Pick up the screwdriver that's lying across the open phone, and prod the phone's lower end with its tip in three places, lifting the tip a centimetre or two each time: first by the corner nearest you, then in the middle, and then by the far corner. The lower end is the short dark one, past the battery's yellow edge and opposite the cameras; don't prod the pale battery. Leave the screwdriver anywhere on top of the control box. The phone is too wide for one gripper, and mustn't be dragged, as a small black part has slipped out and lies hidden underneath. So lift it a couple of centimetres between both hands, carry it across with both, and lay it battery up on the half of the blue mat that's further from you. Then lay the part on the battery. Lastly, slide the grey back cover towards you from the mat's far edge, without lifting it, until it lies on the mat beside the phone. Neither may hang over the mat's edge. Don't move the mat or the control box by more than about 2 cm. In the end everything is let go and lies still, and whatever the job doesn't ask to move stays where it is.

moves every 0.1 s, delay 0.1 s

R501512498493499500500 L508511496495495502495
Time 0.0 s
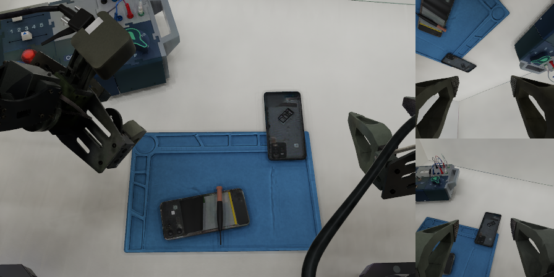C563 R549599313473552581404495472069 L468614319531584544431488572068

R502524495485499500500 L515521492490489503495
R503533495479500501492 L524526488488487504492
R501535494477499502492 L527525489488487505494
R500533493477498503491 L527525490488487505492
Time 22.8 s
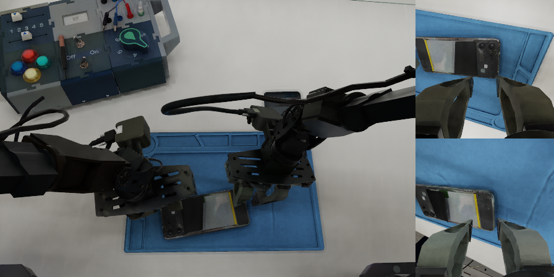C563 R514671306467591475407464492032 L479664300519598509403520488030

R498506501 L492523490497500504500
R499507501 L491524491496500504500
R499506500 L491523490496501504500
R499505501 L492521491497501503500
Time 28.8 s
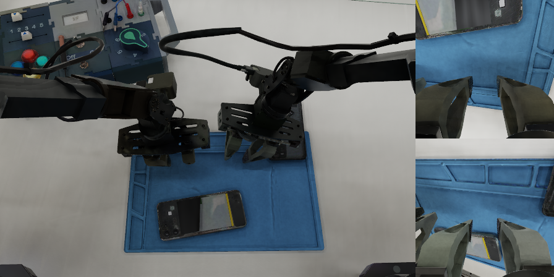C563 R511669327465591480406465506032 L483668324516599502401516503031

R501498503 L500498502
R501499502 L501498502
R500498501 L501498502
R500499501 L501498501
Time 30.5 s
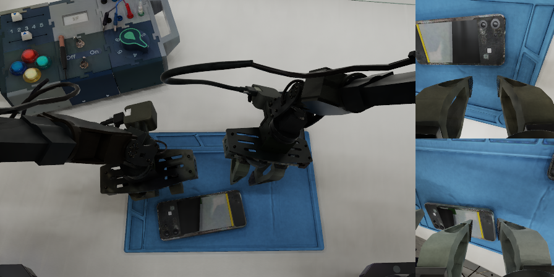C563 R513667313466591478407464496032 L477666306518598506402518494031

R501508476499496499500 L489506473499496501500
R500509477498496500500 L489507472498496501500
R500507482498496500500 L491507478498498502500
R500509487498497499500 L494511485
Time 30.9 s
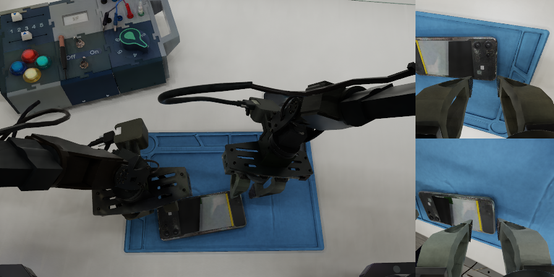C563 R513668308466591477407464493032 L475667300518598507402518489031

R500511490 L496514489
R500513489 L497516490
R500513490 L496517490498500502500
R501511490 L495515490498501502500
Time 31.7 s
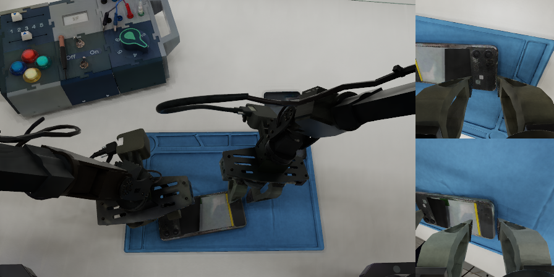C563 R512672307467591477407464492032 L477672299518598507402519488031

R501508492 L494509493
R501506492 L494508493498500502500
R501506491 L494508491497501503500
R501505492 L493508491498501503500
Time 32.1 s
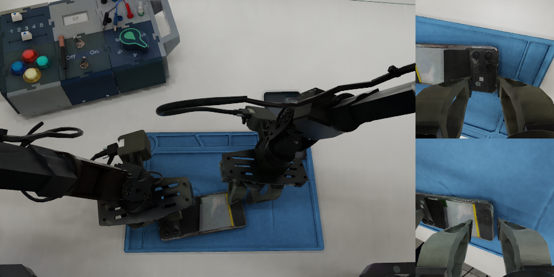C563 R512673307467591477407464492032 L477672299519598508403520489031

R501505492 L492508491498501503500
R501504493 L495506493
R501503494 L497504496
R501502496 L498502497
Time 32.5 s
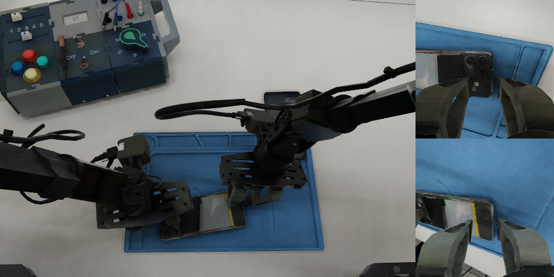C563 R512674306468591476407465491032 L476674297517598506402517489031

R501501497
hold
hold
hold
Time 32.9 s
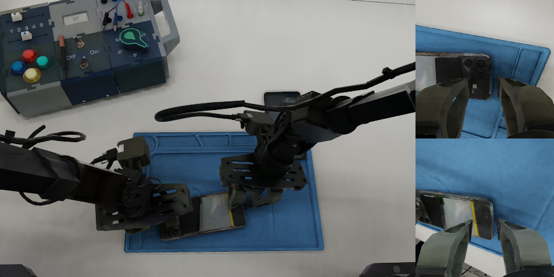C563 R512674305468591475407465491032 L475674297517598506402517489031

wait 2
R498500499 L503500501
R495500499 L506499502
R493500499 L510500500
R492499499 L513500501
R491498502 L515499502
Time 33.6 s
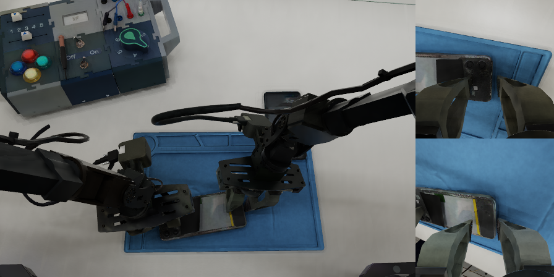C563 R511675304468591474407465491032 L476674296516599506402516488031

R491498503 L516499502
R492499504 L516499502
R494498504 L515499502
R494495505 L515496502
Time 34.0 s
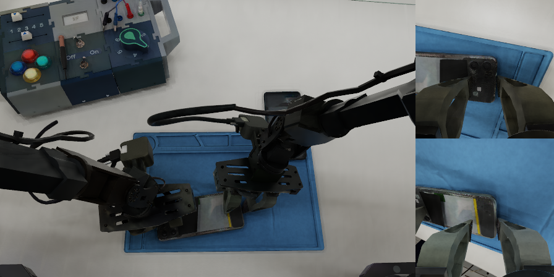C563 R510675303469591474407465492032 L476674296514599505402515487032

R493492505 L515492502
R493485506 L514486502501502498500
R492479506 L513479504501502498500
R492474513503501502500 L513474512502503497500
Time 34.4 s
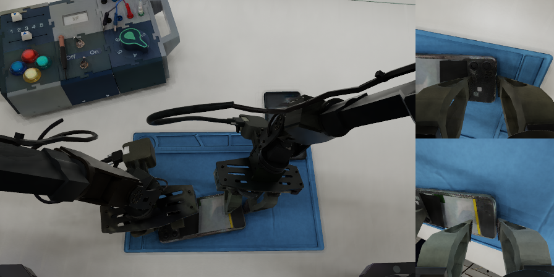C563 R511673303470591473406467492032 L477672295513599503402513487032

R493473519503502502500 L514473520503503497500
R495479529503504502500 L515479532503504496500
R496485537503506503500 L516485541503506496500
R496490541504507503500 L517489546503506496500
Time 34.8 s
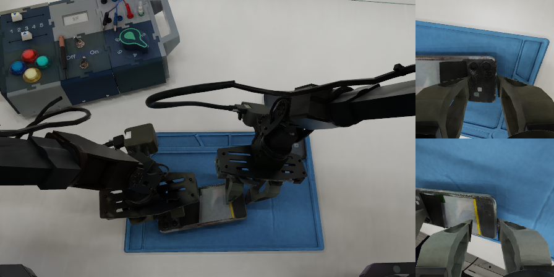C563 R511668309469591474406466495032 L478667302513599502401514493032

R497493539503507502500 L517492545503506497500
R495495527502505502500 L515494531502504497500
R494495524501505502500 L515494527502504497500
R494495523501504501500 L515494527502504497500
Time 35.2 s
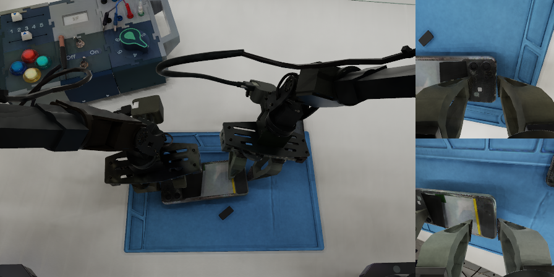C563 R513667318467591477406466500032 L478667313514599502401514498032

R495494524502505501500 L515493527503504497500
R494494521502504502500 L514493523503503497500
R494497518502503502500 L514495519503503497500
R493499516502503502500 L513497517502503497500
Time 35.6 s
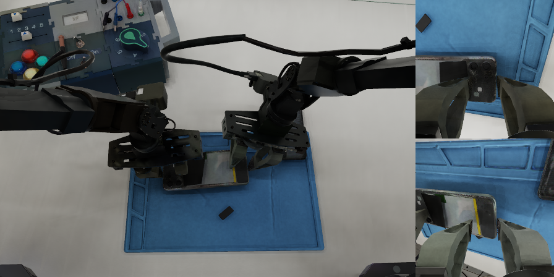C563 R513668323466592478406466504032 L479668319514599502401514500032

R493499515502502502500 L513498515502503497500
R493499514502502502500 L513498514502502497500
R493499513502502502500 L513498514502502497500
R493499514502502502500 L513497514503502497500
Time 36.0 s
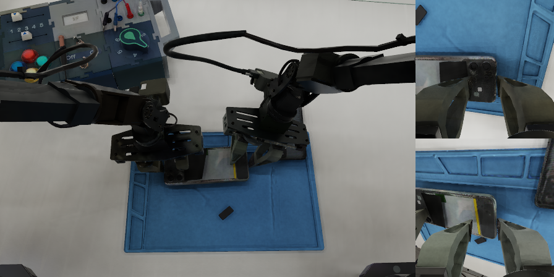C563 R514669325466591478406466505032 L479669321514599501401514502032

R493498513502502502500 L513496513503502497500
R493497512502502502500 L513495510503501497500
R492495510502501502500 L512494509502501497500
R492494509502501502500 L512493508502501497500
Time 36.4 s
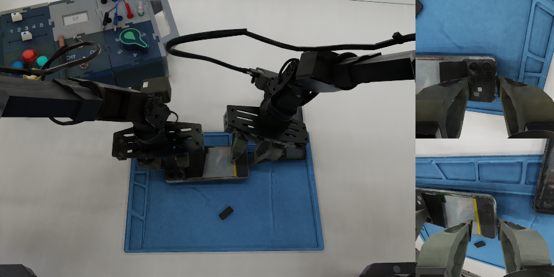C563 R514670326466591478406466506032 L480670323514599501401514503032

R492494508503501502500 L512492507503501497500
R492494508503501502500 L512492506503501497500
R493495506 L512493506503501497500
R494495505 L512493505502502497500
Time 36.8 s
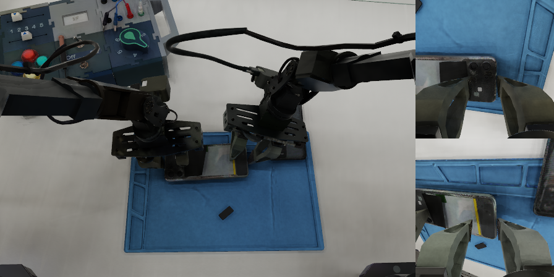C563 R514670327465591479406466506032 L479670323514599501401514502032

R494495505 L513493504502502497500
R494495505 L512493504502501498500
R493495504 L512493504502501498500
R493495504 L512493504502501498500
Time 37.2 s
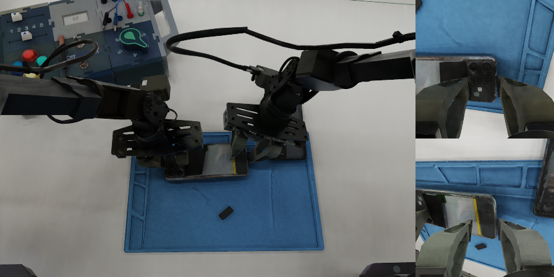C563 R514670327465591479406466506032 L479670324514599501401514503032

R494496503 L512493504502501498500
R494496503 L512494503502501498500
R494496503 L512494503502502497500
R494495503 L512494502502502498500
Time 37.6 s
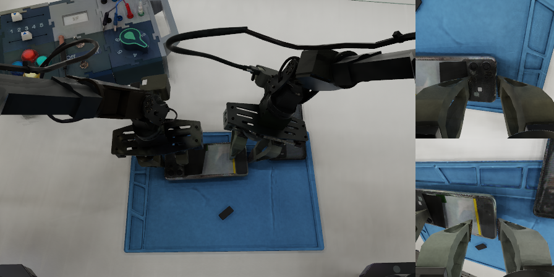C563 R514670327465591480406466506032 L479670324514599501401514503032

R493495503 L513494503502501498500
R493501502 L513499503502501497500
R494507503 L512505502502501497500
R493509502 L512507502502502498500
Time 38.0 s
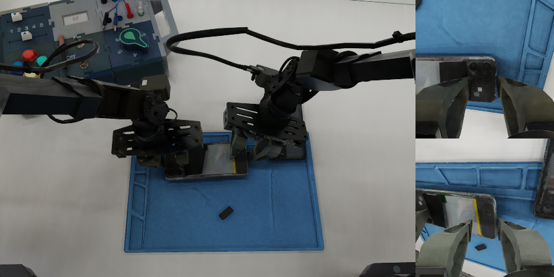C563 R514671328465592480406466506032 L479672324515599501401515503032

R494508501 L512506502502502498500
R494506500 L512504501502502498500
R495504500 L512502501502502498500
R497503499 L508500502502501498500
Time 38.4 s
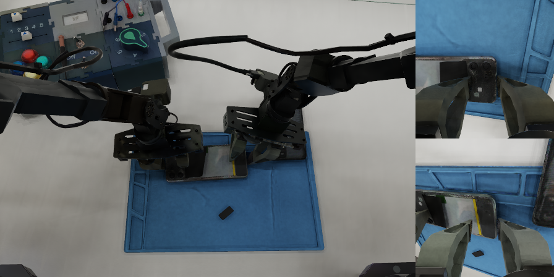C563 R514674328465592480406465506032 L479674324515599502401515502033

R499501499 L505500502502502498500
R501500498 L502499503502502498500
R503500498 L499499503
R506497497 L496496503
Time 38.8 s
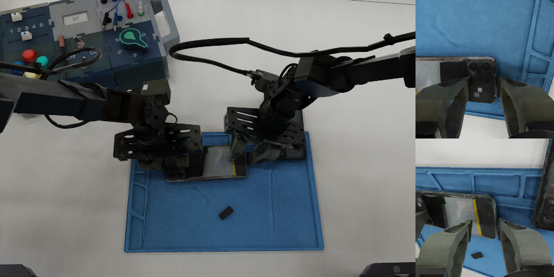C563 R514675328464591481407465506032 L479674324516599502401516504033

R509494498 L493494503
R514483499500500499500 L494481502501502500500
R519473502501501498500 L495469499501503500500
R529477504502501494500 L504473492501510502500
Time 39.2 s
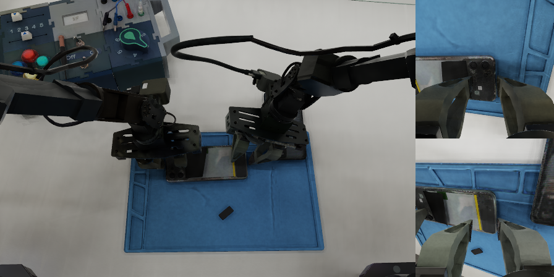C563 R515671328464591480407465505032 L479670324516599502402516507031

R537485507504501491500 L512484485502516504500
R542492508505500490500 L520494480502520505500
R544494509505500489500 L525495481503521504500
R544495509505500489500 L525496482503521504500
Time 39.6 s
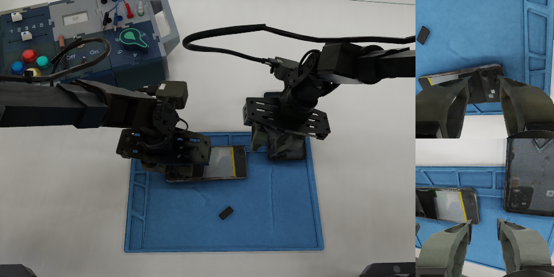C563 R527667330474595484404474504032 L484667318511599500405511528031

R544496509505501489500 L524499482502521505500
R543496508505501489500 L524501482502522505500
R544496508505500489500 L524502482502522505500
R541496508505500490500 L522502483502520505500
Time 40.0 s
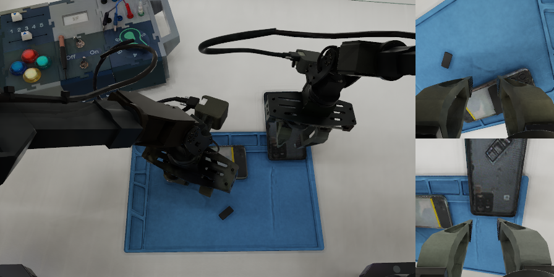C563 R539666333485598489401486502032 L493667311505600500415505552031

R537496507505501491500 L519501486502518504500
R531496506504501492500 L515500490502515503500
R522497503503501495500 L510499496501509502500
R520498502502501496500 L508500497501507502500
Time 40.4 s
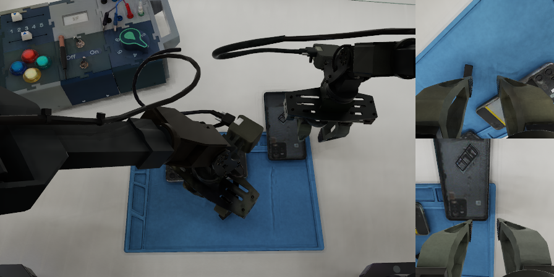C563 R548665335494600493400494501032 L499668306501600501425500566031

R519498502502501496500 L507499498501507501500
R518497502502501496500 L508499497501507501500
R517498502502501496500 L508499497501506501500
R516497502502501496500 L508499498501506501500
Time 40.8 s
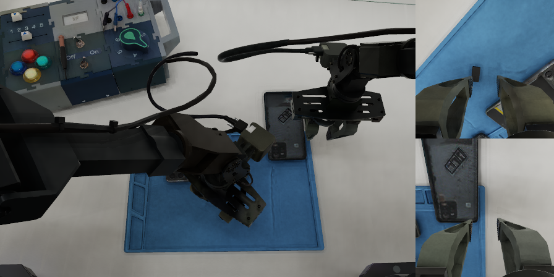C563 R551665336497600495400497500032 L502669304499600501430499571031

R516498502502502496500 L507498499501506501500
R516497501502501496500 L506499498501506501500
R515498500501501497500 L506498500501504501500
R512497501 L504498501
